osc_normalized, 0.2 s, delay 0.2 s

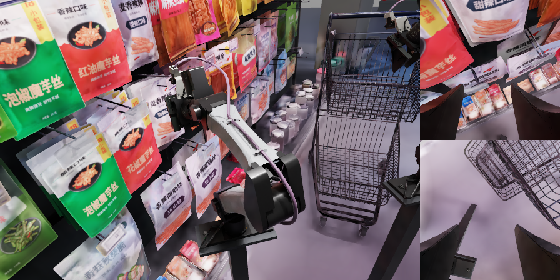R 306 -395 1022, 48 17 -86, 28 -96 -3, 66. L 242 403 1010, 83 38 -41, 37 -92 -10, 56. Camera -478 394 1431, 81 -8 -58, -18 -98 -12

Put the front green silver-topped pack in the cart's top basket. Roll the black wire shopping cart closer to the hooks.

[0.110, -0.078, -0.115, 0.036, -0.047, 0.315, -0.47, -0.113, 0.162, -0.138, 0.111, -0.110, 0.368, -0.30]
